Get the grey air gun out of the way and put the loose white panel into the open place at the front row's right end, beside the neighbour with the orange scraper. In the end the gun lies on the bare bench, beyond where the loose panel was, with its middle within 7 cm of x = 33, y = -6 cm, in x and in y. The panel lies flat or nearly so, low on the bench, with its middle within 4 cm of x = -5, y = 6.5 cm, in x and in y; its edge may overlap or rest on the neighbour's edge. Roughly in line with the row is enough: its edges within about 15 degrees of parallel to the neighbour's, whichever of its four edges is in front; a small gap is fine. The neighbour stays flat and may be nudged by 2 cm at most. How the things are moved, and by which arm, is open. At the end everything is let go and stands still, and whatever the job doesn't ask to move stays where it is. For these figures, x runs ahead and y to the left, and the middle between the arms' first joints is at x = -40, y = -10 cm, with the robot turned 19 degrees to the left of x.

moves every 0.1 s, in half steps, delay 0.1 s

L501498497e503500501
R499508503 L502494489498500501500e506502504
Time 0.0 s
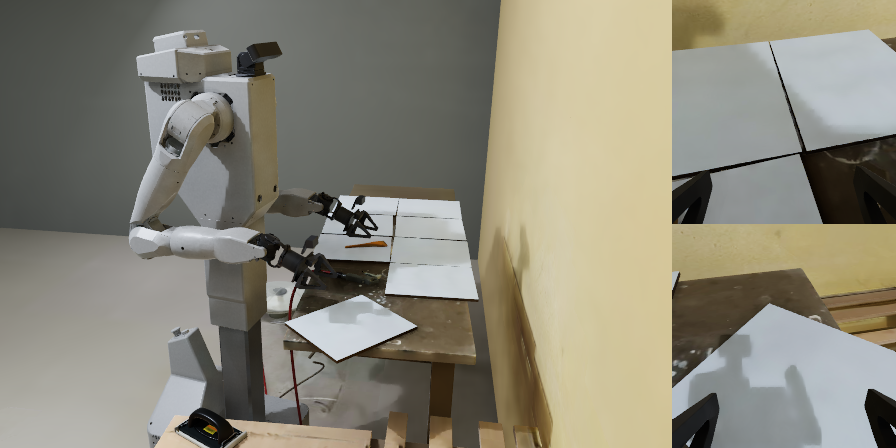C520 R496687639587535467465499407089e349677701 L535693754586540467465499406089e384676804

R499510503 L506486476496502500500e516506509
R498506501 L509476460491504499500e527508516
L510470452490504497500e535510521
L509466443490504497500e544512527
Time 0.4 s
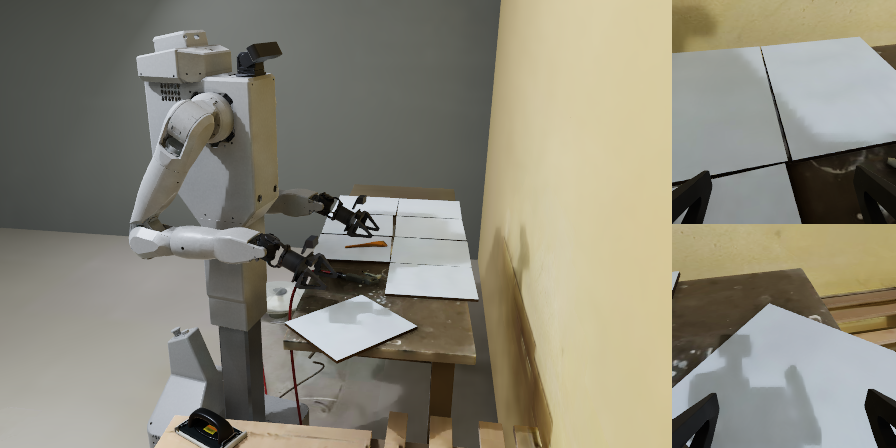C520 R496687639587535467465499407089e349677701 L536691749585539465464495407089e387677805

L507466433489506500500e552512530
L504464430490508502500e559514532
L499464428492510501500e564512536
L492468426492510503500e569510538
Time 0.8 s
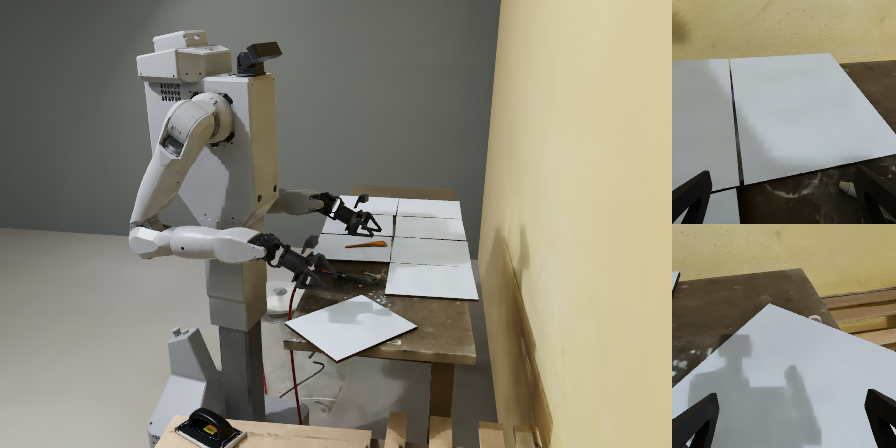C520 R496687639587535467465499407089e349677701 L536685735583537459460488409089e397679811

L486474426496510506500e573508541
L479480431498512507500e577504542
L475486437501512508500e580500543
L467496446504512511500e580496545
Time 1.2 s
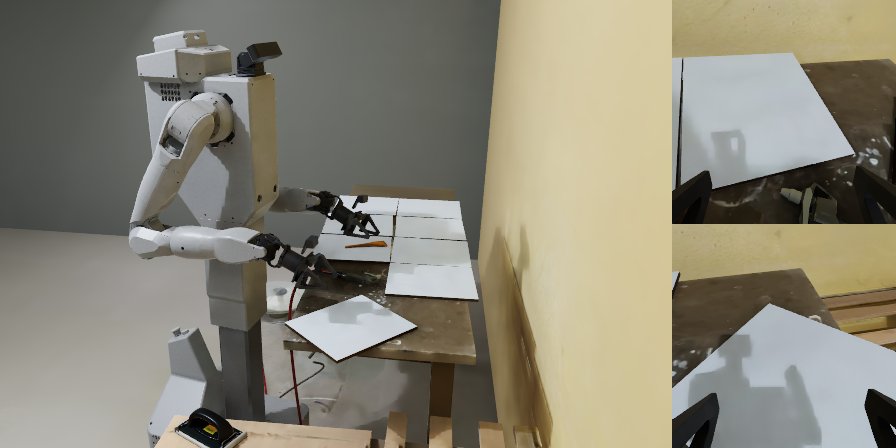C520 R496687639587535467465499407089e349677701 L531682719578540452455482412089e410680818

L463504452506514511500e580492545
L459510464510512511500e579488546
L457520475515512512500e579484546
L456526484517512511500e576482545
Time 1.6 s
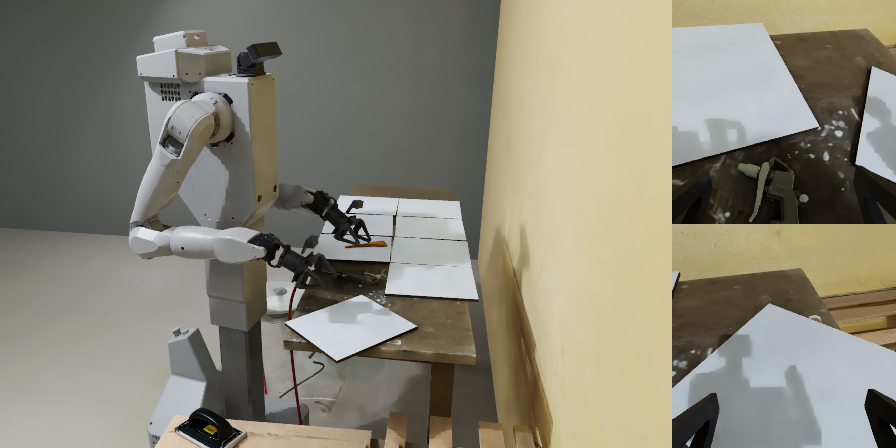C520 R496687639587535467465499407089e349677701 L522686709569551448450482415089e425679826

L459530498519510510500e572478544
L460534508521510511500e566476542
L463534516521508510500e561474539
L467532521520506508500e555474535
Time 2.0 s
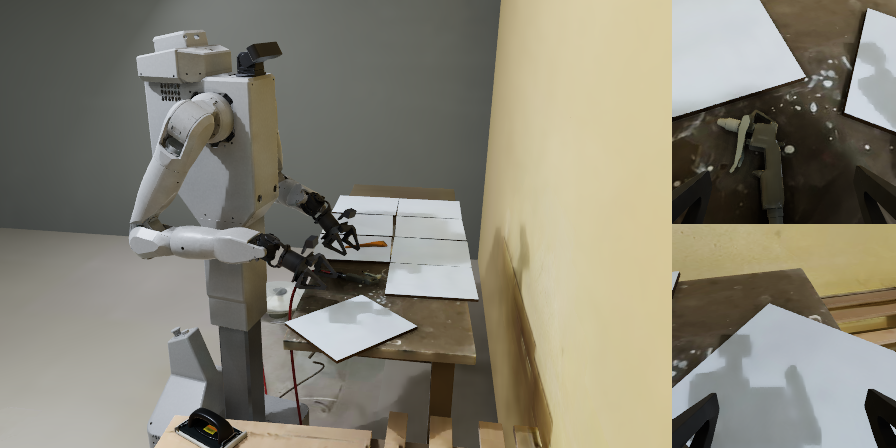C520 R496687639587535467465499407089e349677701 L512694708560564452446488417089e438675834

L469530526520506508500e548474533
L474528529519506506500e543476529
L481522528517506505500e535478526
L486518526515504505500e528482519
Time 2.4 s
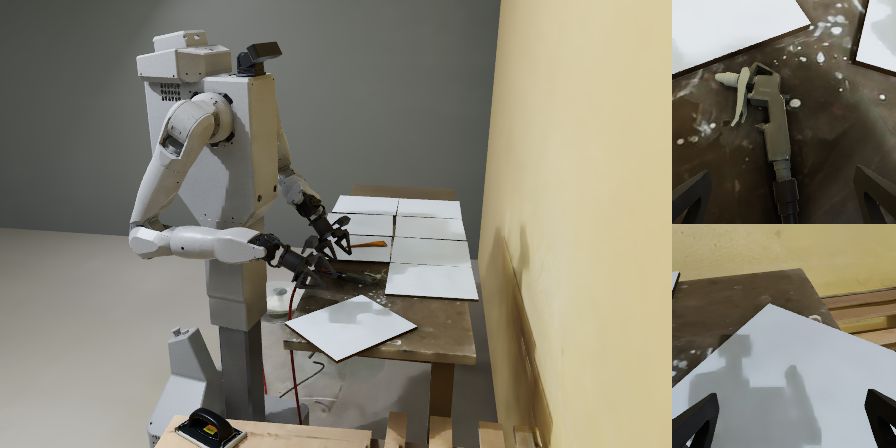C520 R496687639587535467465499407089e349677701 L505701713555573459443496418089e447671840

L490512521510502503500e523486515
L493504511e514492510
L496500506e506496504
hold
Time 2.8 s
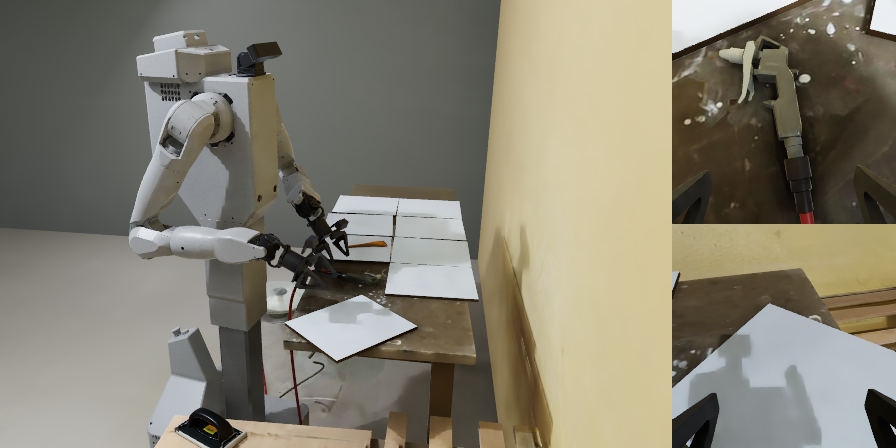C520 R496687639587535467465499407089e349677701 L504703716553576462442501419089e451668842

hold
hold
hold
hold
hold
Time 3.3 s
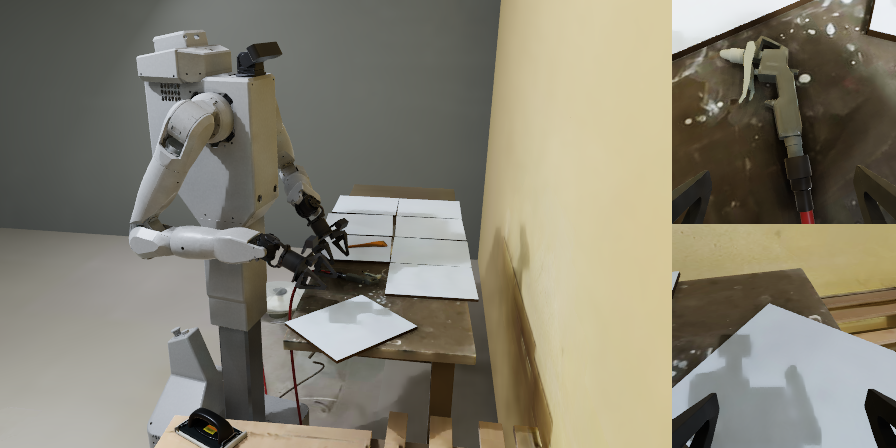C520 R496687639587535467465499407089e349677701 L503703717553576462442500419089e451668842

hold
R500500494504498500500 L504510494503498501492
R500502487511496500500 L510518488503496501492
R497502469520494501500 L518534474500494500478
R494502455526490501500 L523542464498492501483e462538444
R497498446530488500495e515512443 L524540468498494501488e457536448
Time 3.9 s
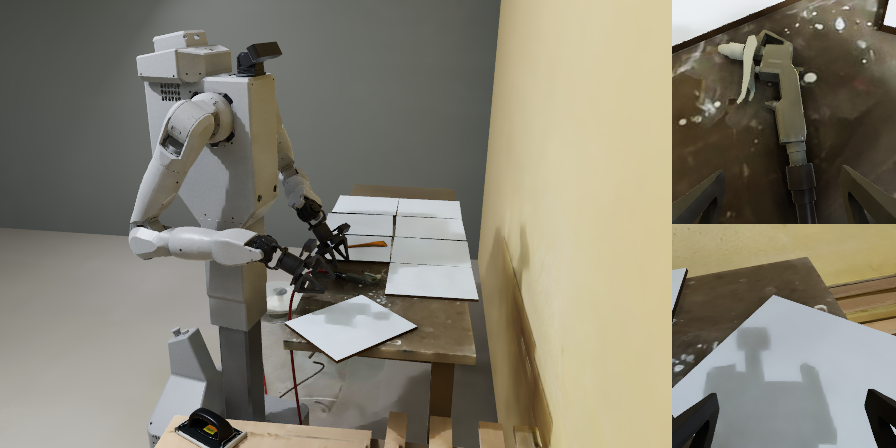C520 R494689637588540474468510406089e349677699 L506708715554577465444501417067e450671839

R498498443532488499495 L514536474
R499500445534486500494 L503538480
R496502444534486500500 L515532488e480514475
R496502444532486501500 L516522492e471516474
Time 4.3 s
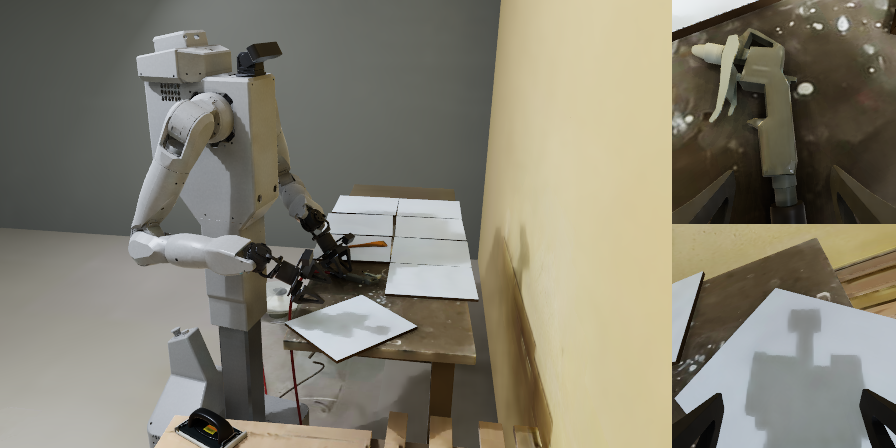C520 R493690627590544494477534409082e353679688 L509715710554577465445500416060e445675832

R498500443532488501500 L511512490
R498500443535488502495e508494405 L494512489499500503460
R498500443534488500495e501486393 L493510494501500502460
R492502439533484503495e498480386 L499504496500500500460e474510486
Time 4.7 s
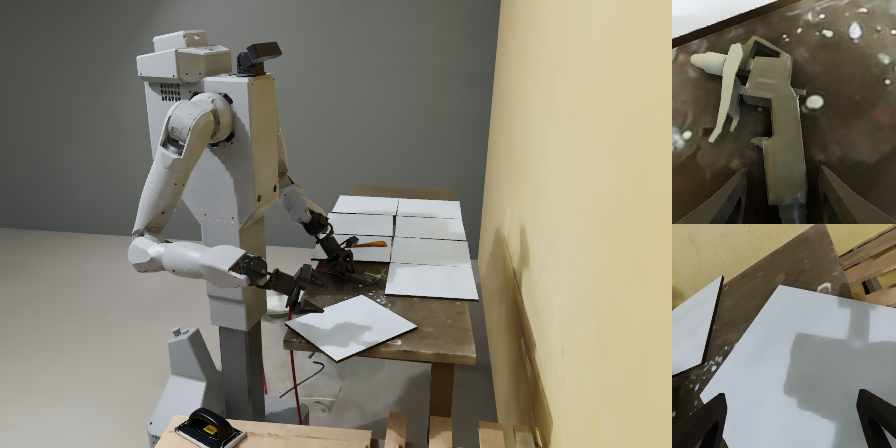C520 R492690617590542513485556418078e357680674 L512717709555576466446500416037e443677829

R490504433533486503500 L499502496500500500473e469510486
R495500434532488501500 L494504496500498500473
R499496441534486500500e494456381 L495504498500500500473
R496502444533486503494e481436360 L496490500500504500490
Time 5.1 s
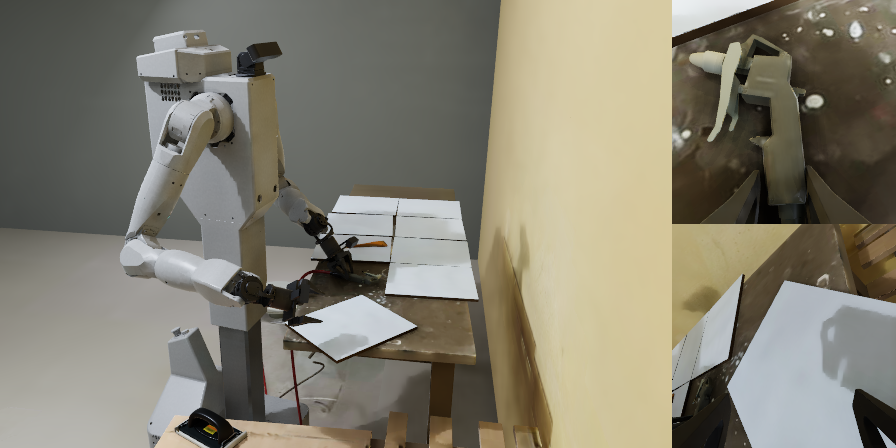C520 R490691606587537532492575434075e357676655 L512717709555576466447501415028e439678828

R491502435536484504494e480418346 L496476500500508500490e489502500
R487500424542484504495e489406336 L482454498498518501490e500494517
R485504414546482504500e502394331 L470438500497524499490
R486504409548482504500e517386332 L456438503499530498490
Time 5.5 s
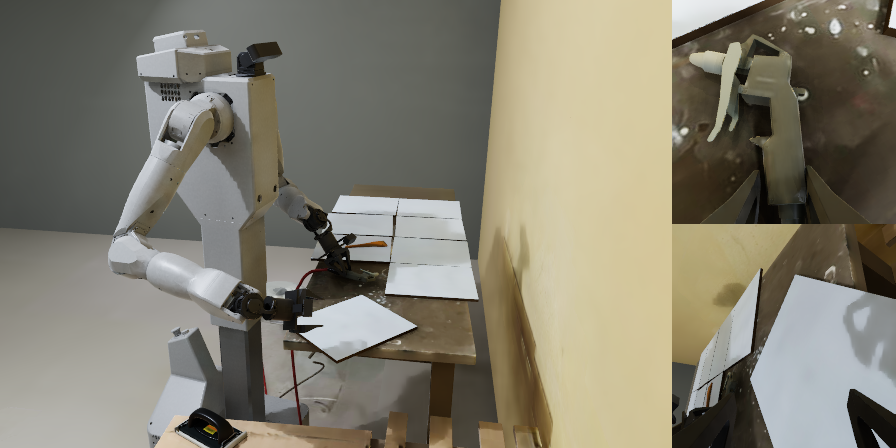C520 R490692601584531545497586448068e355667637 L508712709550577462439500421028e439677830

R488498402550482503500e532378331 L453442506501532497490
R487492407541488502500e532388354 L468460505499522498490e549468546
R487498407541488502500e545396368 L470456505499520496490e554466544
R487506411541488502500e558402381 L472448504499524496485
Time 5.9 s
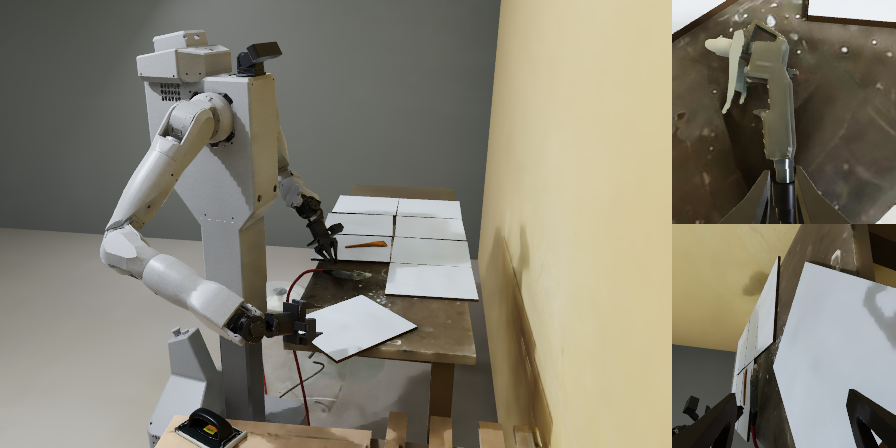C520 R489694595579520559500595468067e358656620 L498704709541577452425499434008e445672839

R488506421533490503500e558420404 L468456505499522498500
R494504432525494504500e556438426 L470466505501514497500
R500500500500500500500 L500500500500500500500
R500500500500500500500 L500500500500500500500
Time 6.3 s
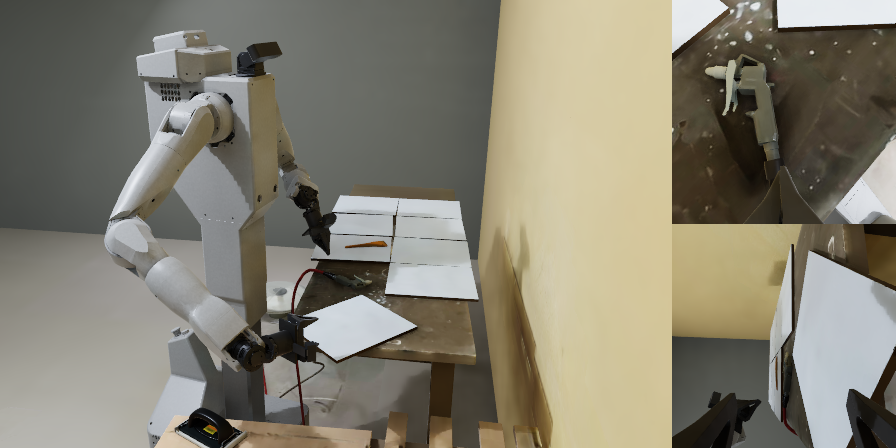C520 R487698588575511566499599485067e365646607 L493696710537576447418500443000e451667844

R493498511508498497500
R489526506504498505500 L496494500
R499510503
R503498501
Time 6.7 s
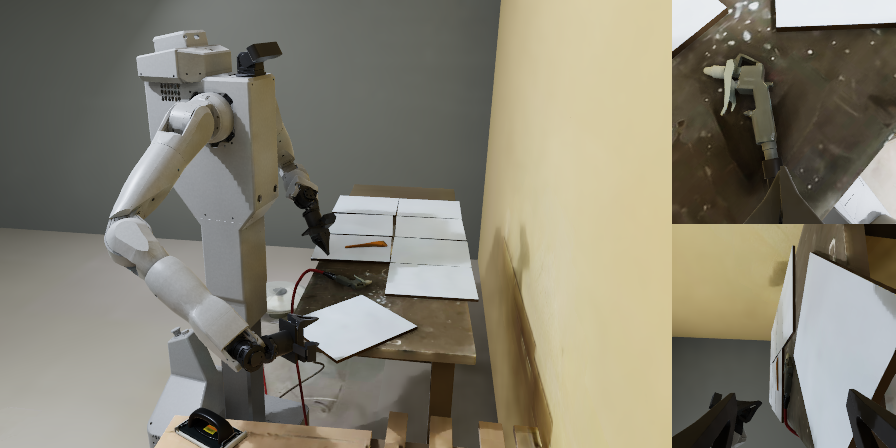C520 R487698589574509566500599487067e365645606 L493696710537577447418501443000e451667844

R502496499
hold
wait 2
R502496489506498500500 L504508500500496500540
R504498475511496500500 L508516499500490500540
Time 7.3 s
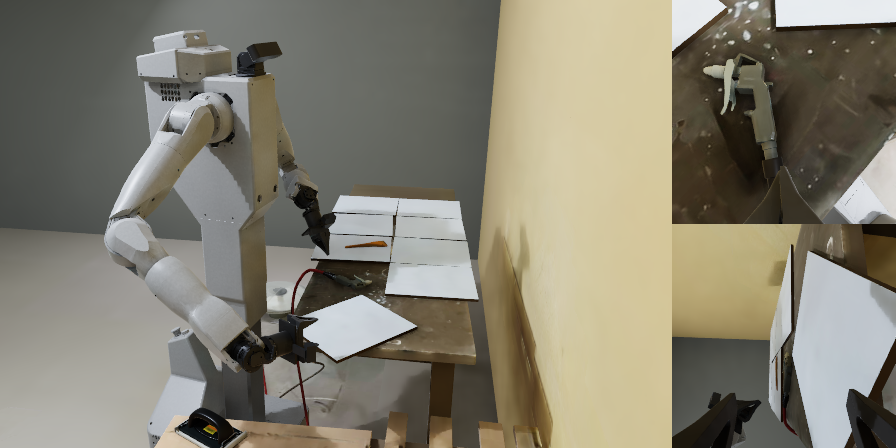C520 R486698589574508567500599488067e366645606 L493696710537577448418501443004e450667844

R511510462515496501494 L512532498500482500540
R517518453517494500494 L516542496499478503527e486516480
R521534458512498498492e591504486 L514544493499480503514e495514481
R522556468508498497495e596520501 L514540491501486502505
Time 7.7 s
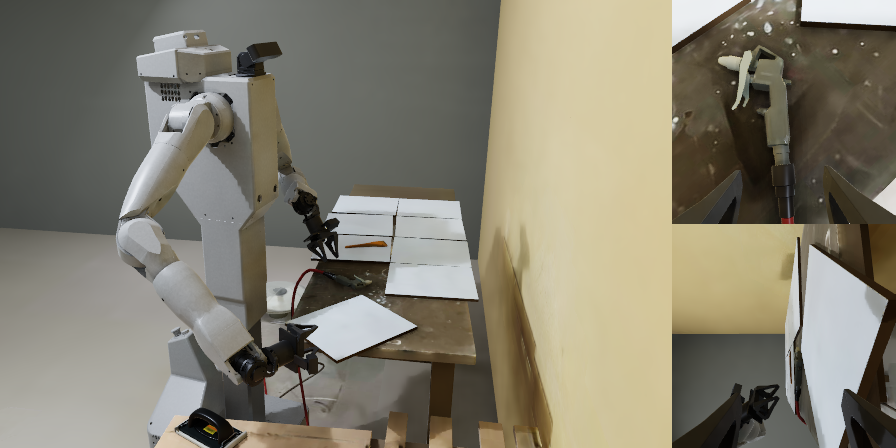C520 R486702586572502570499600498060e374645604 L496702710543577453426501433053e447670841

R523564481e590528512 L518528491500488500500
R536568506501500497493e587534521 L519530482498494501500
R549564524501500497493e581536528 L523538477
R560534536501500497487 L527540480
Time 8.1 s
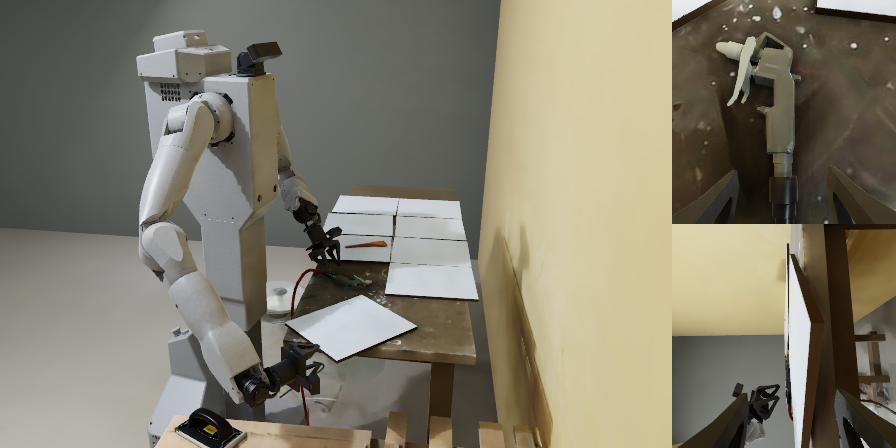C520 R488714583572501570499600500051e387648605 L498709709546577456430500428055e447672838

R566506540501500497491 L522530479
R552498530499500498492 L515526482
R535498519 L515526482
R516502509 L512520487
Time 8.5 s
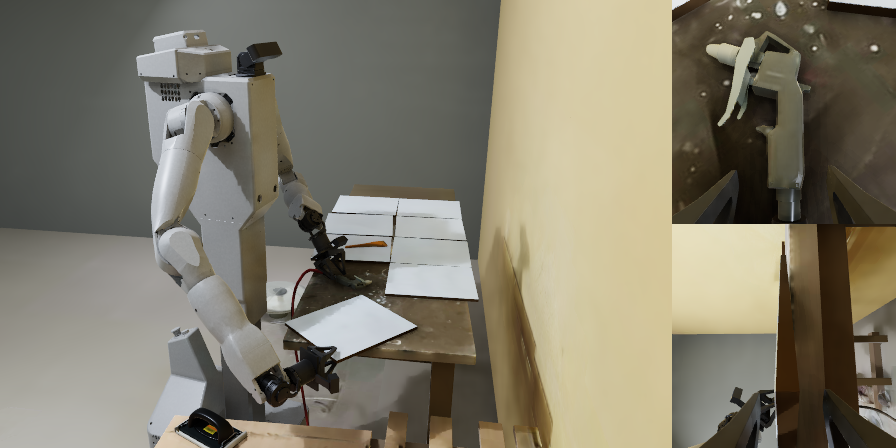C520 R499718591571500571500600500038e395652608 L502715706546577456430501428055e449673834

R506500504 L511514490
R503500501500500500463e505488490 L506506493500500500460
R502500499500500500463e505488490 L502502495500500500460
R504500499498498501479 L499500496498500501460
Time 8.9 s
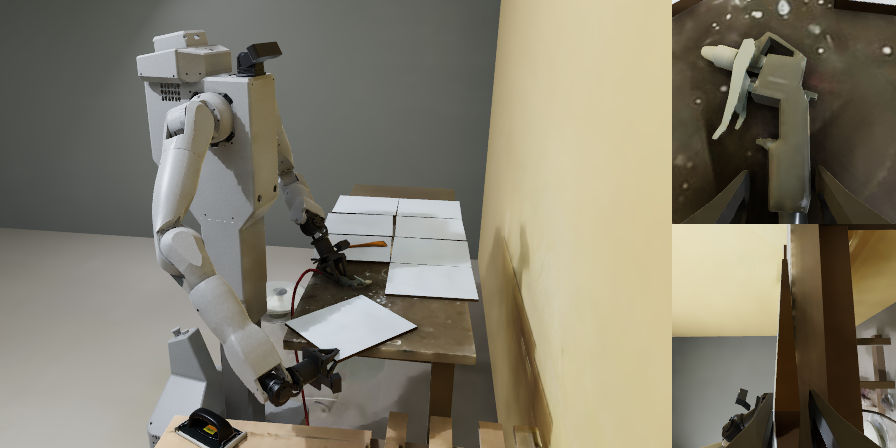C520 R501717592571498570501600502016e395652608 L504718705546577456431501428035e450674833

R503502497496500501491 L499502496498500501472
R499502498498502501491 L499502498500500500472
R499502498498500501491 L499502498500500500472
R499504498 L497488499498502501490
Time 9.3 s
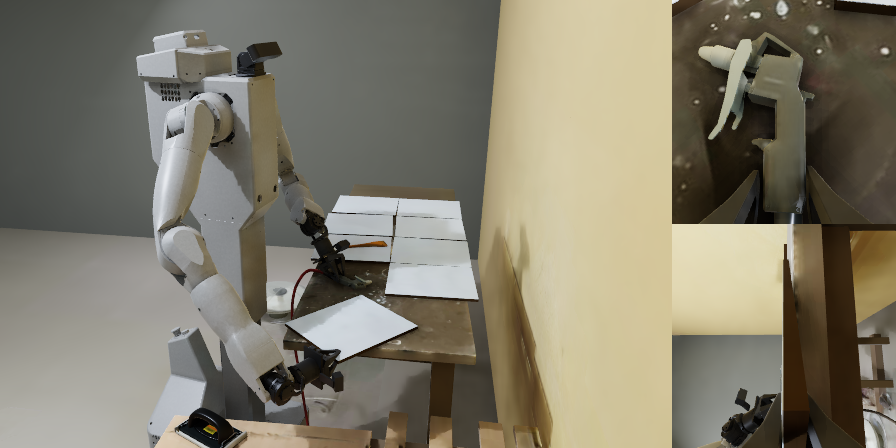C520 R501717592571499570500600500010e396651608 L504718704546577456430501428029e450674833

L496474500498504501490
L486452507500512500490
R497504499 L477436513499518498490
R497504499 L484442514497516499490
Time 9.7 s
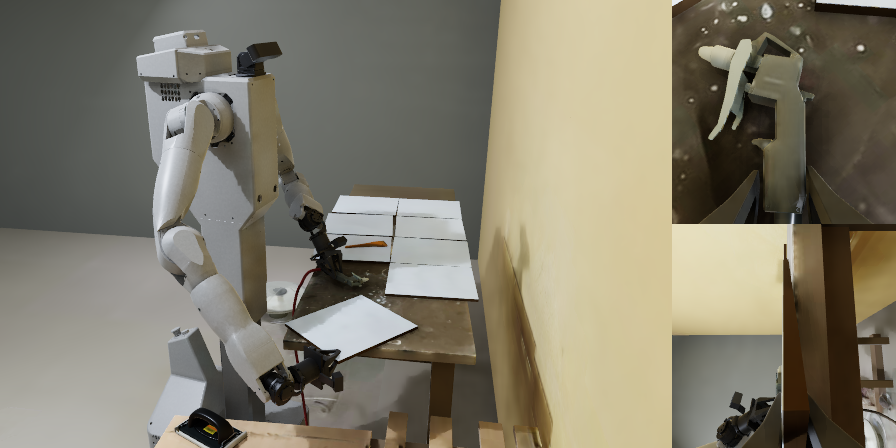C520 R501717592571499570500600500010e396651607 L500713705542578454426500433029e451672835

Re502486489 L481442518497514497490
Re503484486 L471440519499518498490e542460544
L462436518497520499490e550454548
L486458514499512496490
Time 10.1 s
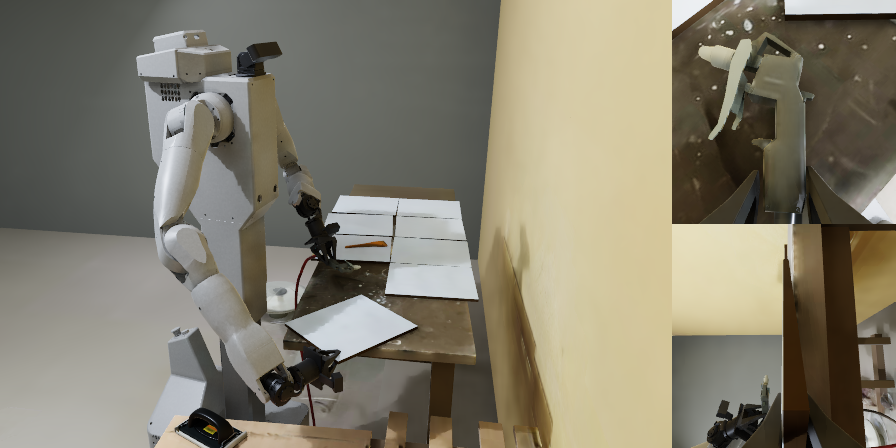C520 R501717591571499571500600501010e397649606 L494702708536578448419499442029e455667842

L495462508499506496490
L486462503499504498490
L476458498497506499490e529482509
Re503488490 L480464499e533480509
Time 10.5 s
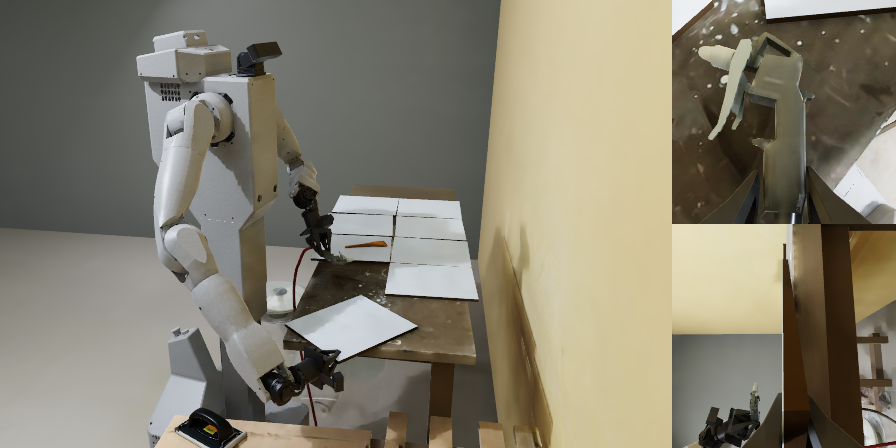C520 R501717591571500571500600500010e397649606 L490696710534578447415500447029e459663846

Re504486488 L494472500499504498490
L504472500499502496490
L497478499
L492480496e523488504
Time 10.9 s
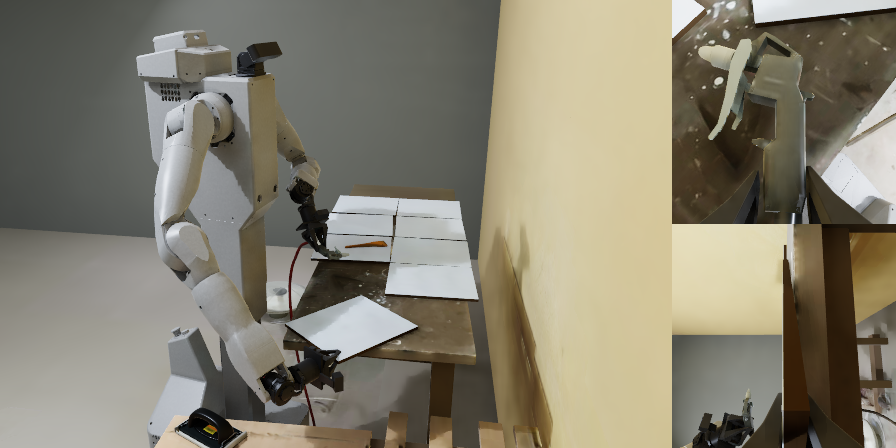C520 R501717591571500570501600500010e398647604 L487692710532578446414500449029e463661847

L493482498497502499490e527484503
L499478498
L504478499
Re504490492 L501484497
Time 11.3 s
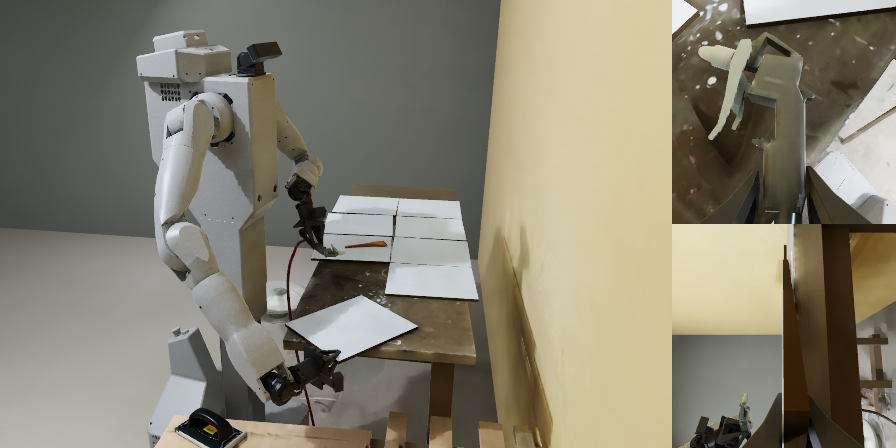C520 R501717591571500570501600500010e398647604 L484690710531578445413500450029e466659848

Re504490492 L500490496e513494500
L503492497e513494500
L507490495
L506494498
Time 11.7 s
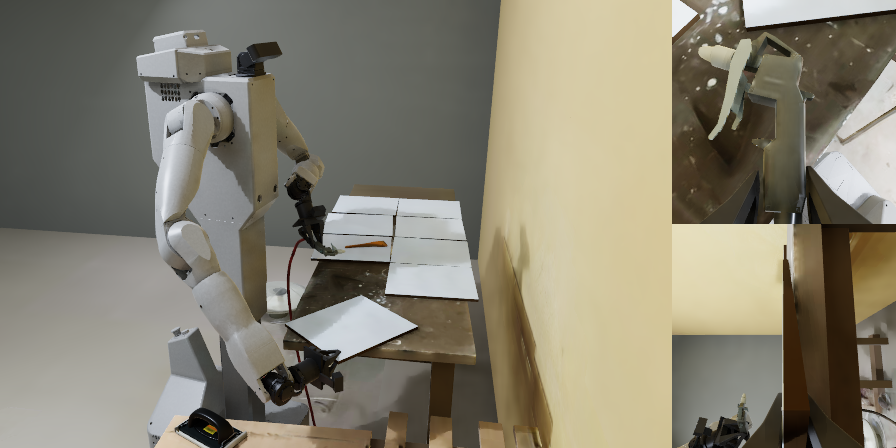C520 R501717591571500570501600500010e398646603 L484689710531578445413500450029e467659848

L504494499
L504494499
L504494499
L504494499
L504494499
L504496499
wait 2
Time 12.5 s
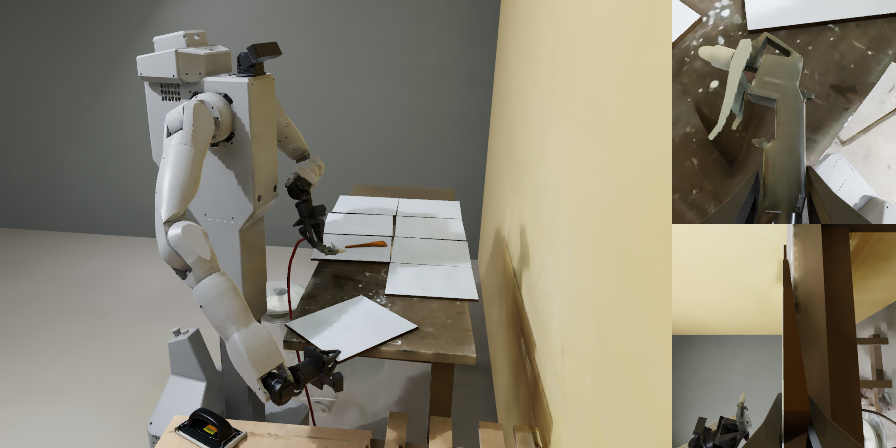C520 R501717591571500570501600500010e398646603 L484688710532577445413500450029e467658848

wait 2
R500492500502500499491
R500482500504500499491
R489468498508504497491
R480452499511506496491 Le518490502
R455450493513512495491 Le522488501
R436450487512518493491 L504498500
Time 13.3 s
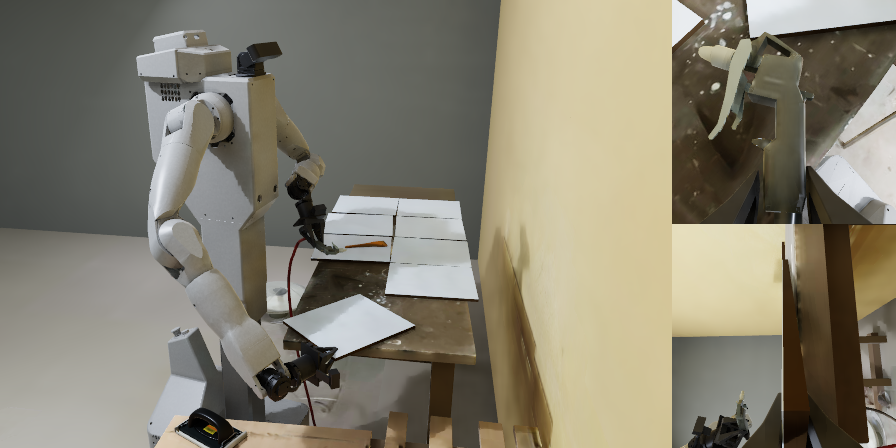C520 R498715593572501569498600500010e391643601 L484688710532577445413500450029e468658848

R445456484510516492491e432452472
R443464489511516494491e440450475
R448462491507520491491 L496502500
R448458498509522490491 Le515490501
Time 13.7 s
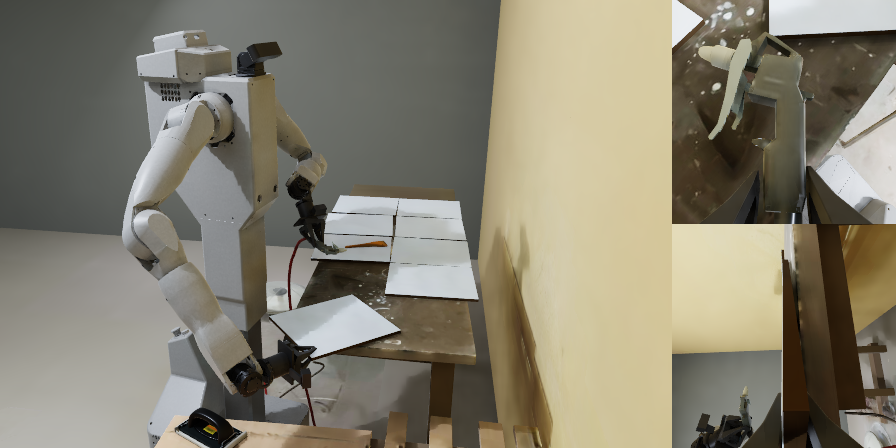C520 R484714592579501561498600501010e376635596 L485688710532577445413500450029e471657848

R434472507508520493491 Le519488499
R429478509507522495491 L504496500
R438472510508522493491 L507496502
R444470521508522493491e442460500 L504498500
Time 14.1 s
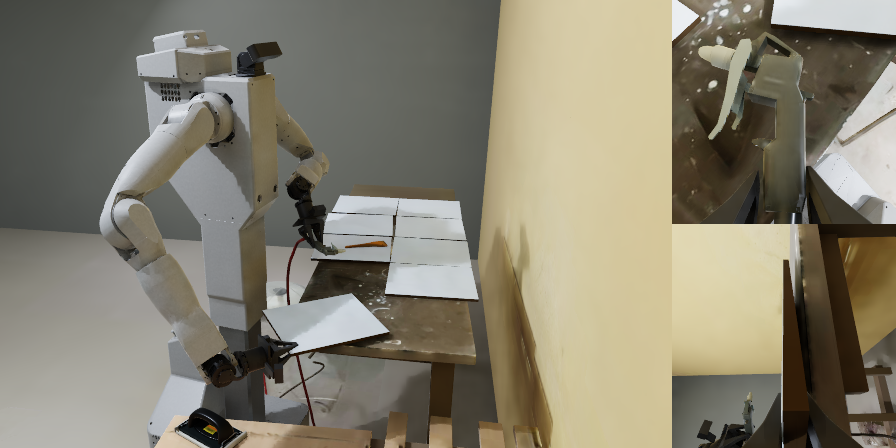C520 R471713595587500549499600502010e365627594 L484688710531577445413500450029e473656848

R447472530508524493491e443464502
R448472532507528491491e448464502
R441476554510530492491e448462502 Le513492500
R436482568507530495491e438468512 Le515490501
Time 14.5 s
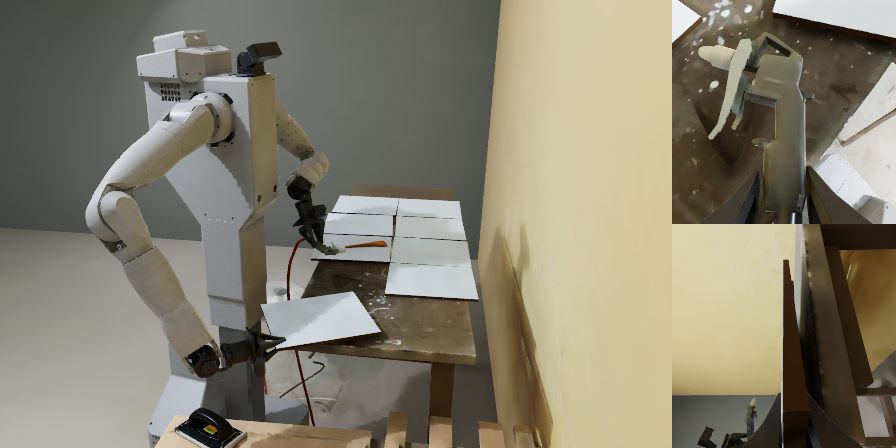C520 R464711598593498538501600502010e357621594 L484688710532577445413500450029e473655848

R443482570507530495491e430482524 L506496500
R453476581506532493491e419498536
R457474597505536492491e407510549
R456476608505536492491e402518559
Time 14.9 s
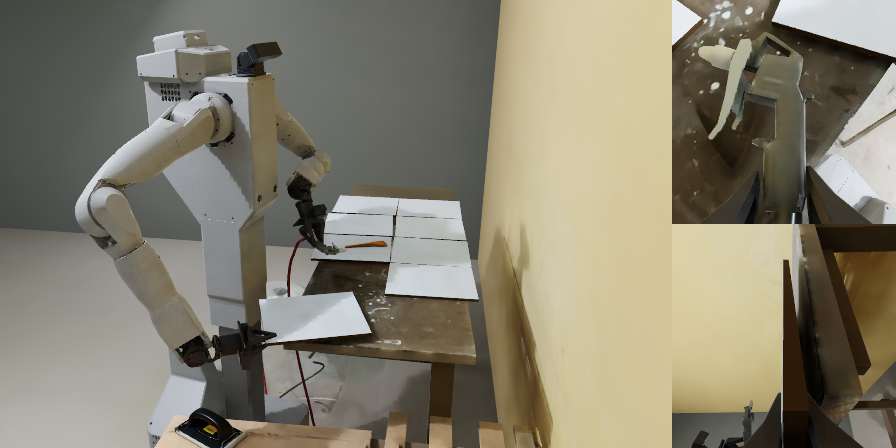C520 R458712605596499529501600501010e350619596 L485688710532577445413500450029e475654848

R458480628506538493491e396528570
R459482645508538493491e390540583
R464478645506538493491e389546592
R474474650506536493491e387556603 Le513492500
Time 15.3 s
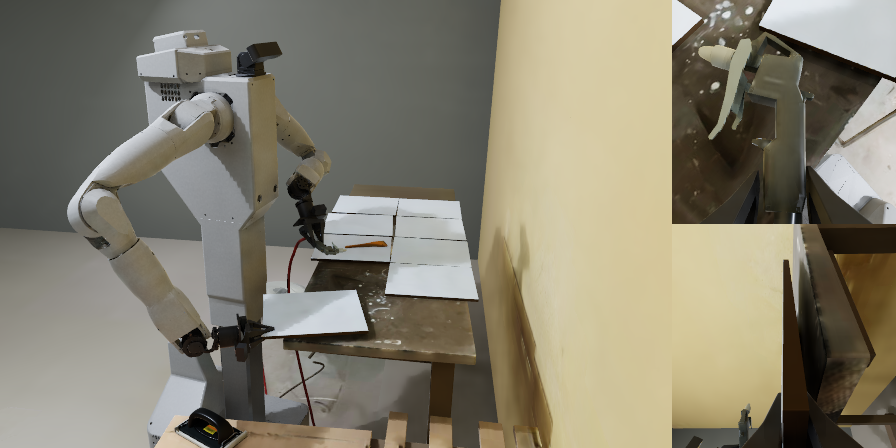C520 R455712614598499521501600501010e343622601 L485688710532577445413500450029e475654848

R483472651506534493491e389564615 Le515492499
R488470647506532493491e395568621 L504498500
R496470644505528492491e405570624
R503470635507524491491e421570623
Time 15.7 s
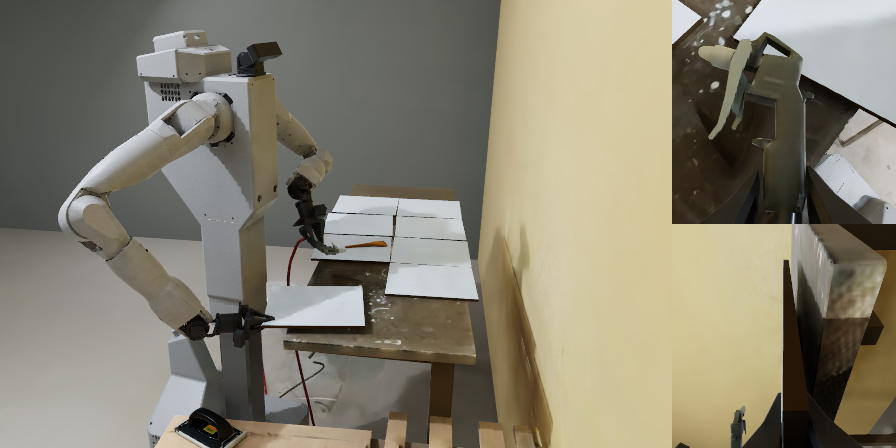C520 R454713630600499509500600501010e333629611 L485688710532577445413500450029e476653848

R513470617507518491491e440564609
R523468602505514490491e460560595
R530464593504510488491e477556581
R531464578505504485491
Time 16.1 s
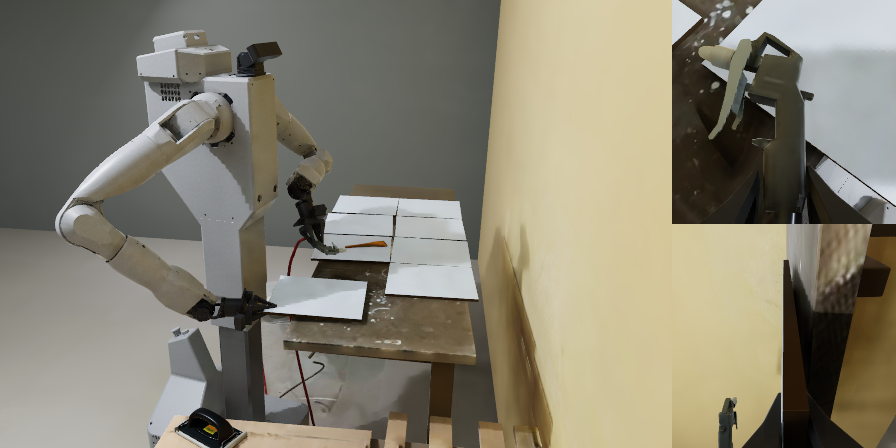C520 R454713650600501499499600501010e323638628 L485688710532577445413500450029e476653848

R533468571503502486491
R537470565502502489491
R537466561501502487491 Le510494498
R536462570503500486491e505540549 Le512494498
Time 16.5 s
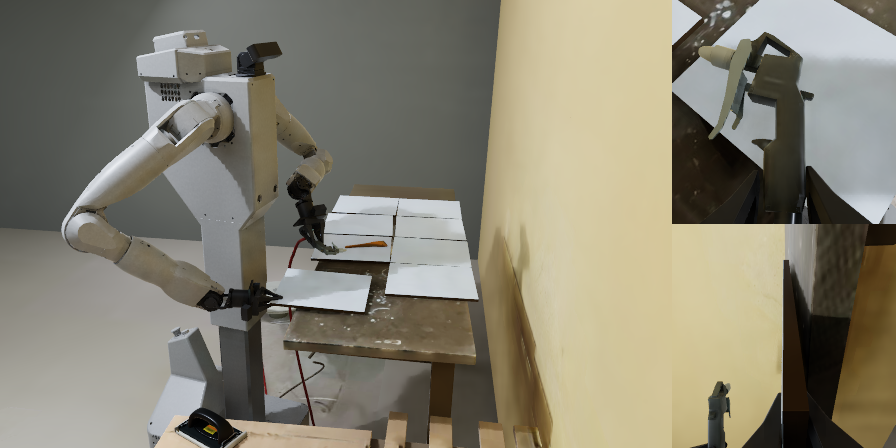C520 R458714664600502497499600502010e322646638 L485688710532577445413500450029e476653848

R536464576503498486491e508540550 L504496500
R534466570504500488491 L504496500
R536466568501498487491
R537470572500498489491
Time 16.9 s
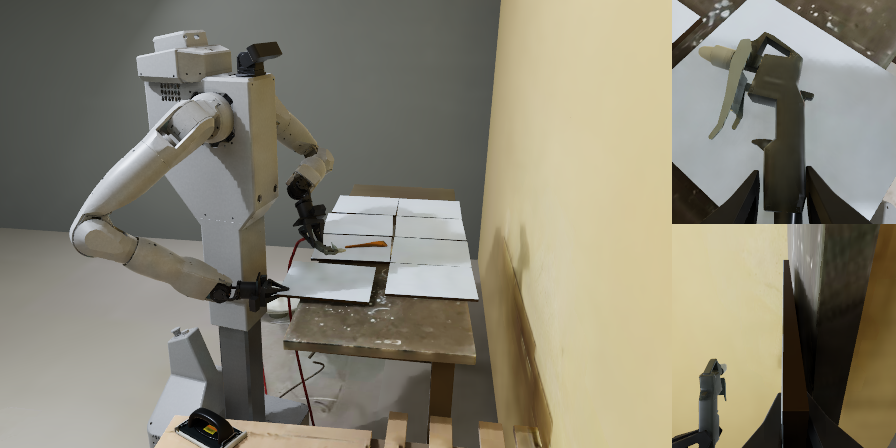C520 R462713678600501497499600503010e323652646 L484688710532577445413500450029e478652848

R539470565502498489491
R538480563502498489491 L509500490
R536490563498496490491e520538550 L515502484
R529504543498498494491e516530543 L534508464502498499490
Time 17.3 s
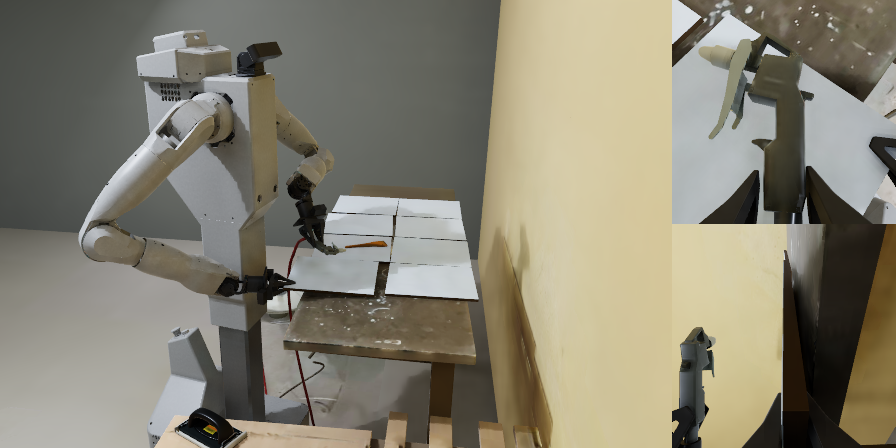C520 R466715691600501499499600501010e326658653 L485688710532577445413500450029e478653847

R520510525501498497491 L544510446500496500490
R513504512 L528502455
R508502505 L531502457e525510459
R507502506502498499491 L535508451500500500490e531510452
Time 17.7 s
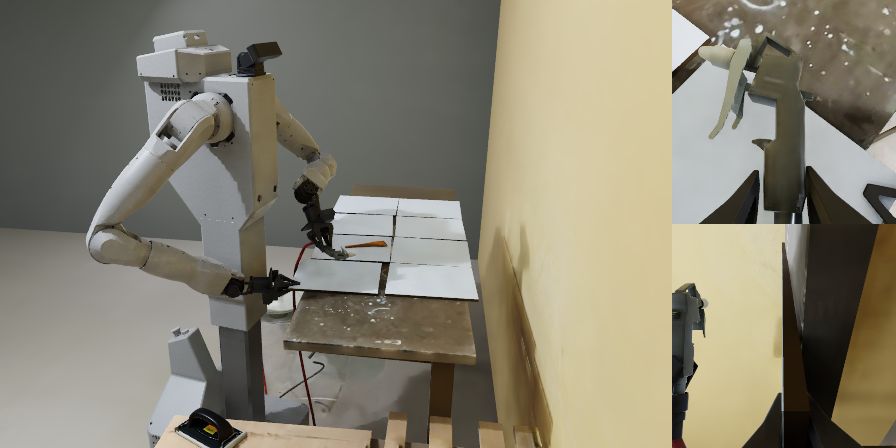C520 R469717695600500499500600499010e328662658 L492689702533577446415500448029e481656839

R504504505 L553510442499496498490
R504502505 L555504435
R504500505 L545504437498498501490
R505498507 L546508439501496502490
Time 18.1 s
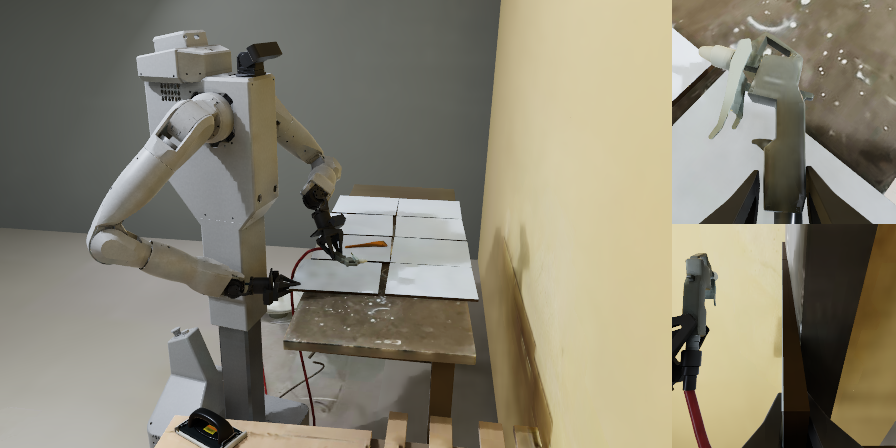C520 R470717694600500499500600499010e329662658 L501692693535577447416501446029e486658830

R505496507 L547506438e536502436
R504498505 L549506435497496499490e542494435
R501498504 L556500437
R500500504 L558500436499496498490
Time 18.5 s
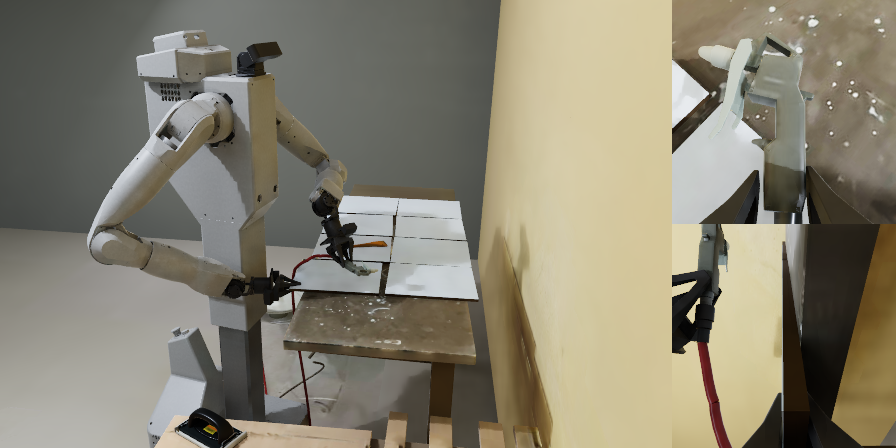C520 R470717695600500500500600499010e329662658 L510695682535578448417500444029e492659819

R500500504 L551504435500496500490
R500500504 L546504434
R501498504 L551502435497496499490e534486436
R500498504 L556500437e536480436
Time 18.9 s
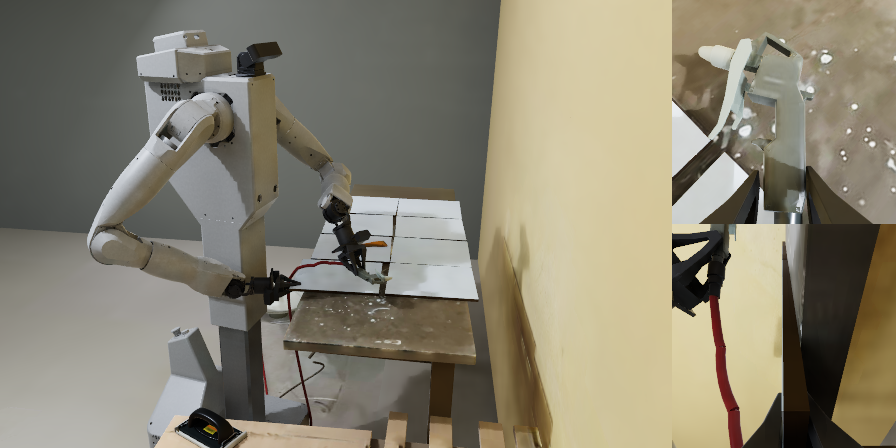C520 R470717695600500500500600499010e329662658 L519697671536578449418500442029e496659807

R500498504 L560496437499496496490
L559496436499494496490
L551502435
L541504438498498501490e522482439
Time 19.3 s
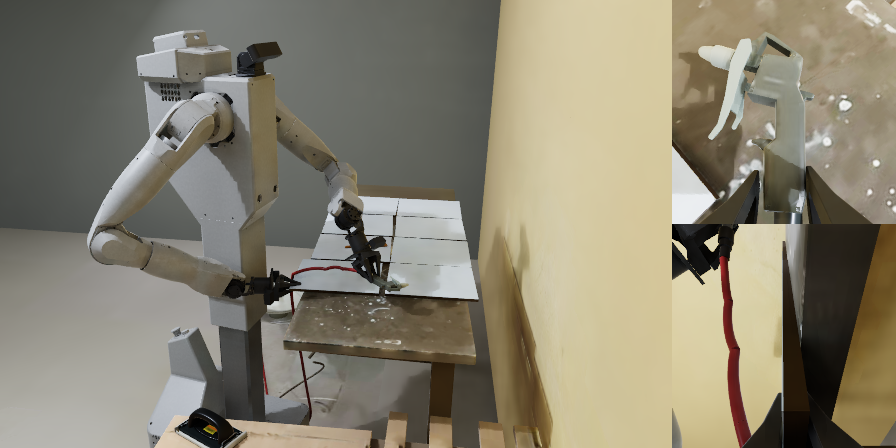C520 R470717695600500500500600499010e329662658 L531698661539578450420501439029e501656796

L532498459e523480458
L537492467
L538494469499496496490
L531502469
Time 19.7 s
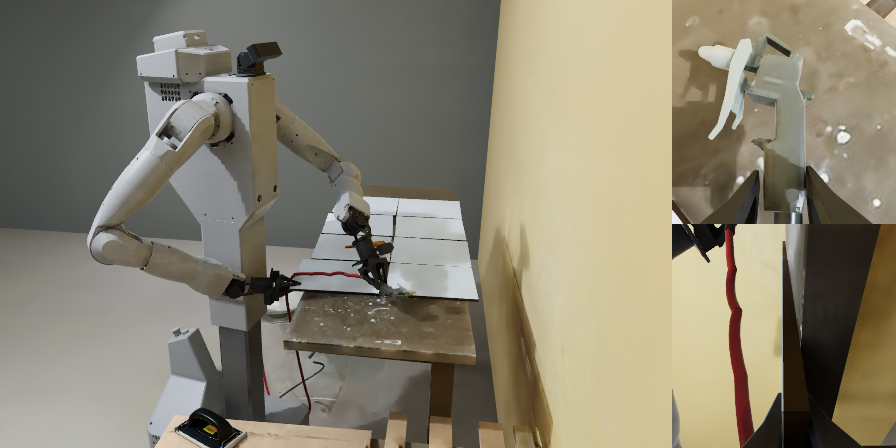C520 R470717695600500500500600499010e329662658 L535700653538578450421500439029e504654789

L521500471
L516498475e513484478
L516498479e515482482
L517494483
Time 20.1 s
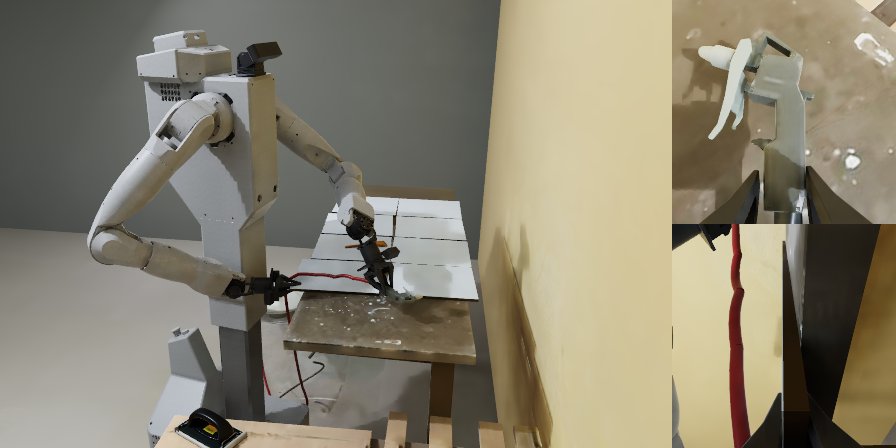C520 R470717695600500500500600499010e329662658 L539702649538578451421500439029e505653784

L519494482497496499490
L515498484
L511500483
L507498489e509490490
